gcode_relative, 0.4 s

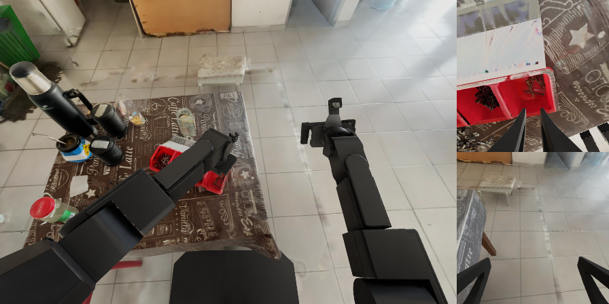R 612 -267 188, 83 -8 -55, -2 -99 13, 99. L 502 60 85, -3 2 -100, -54 -84 -1, 16. Base. Camera 219 25 704, 50 0 -87, 0 -100 0

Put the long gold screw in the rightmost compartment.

T2 G91 G1 X-43.8 Y32.9 Z51.5 A0.5 B0.0 C0.5 S17.6
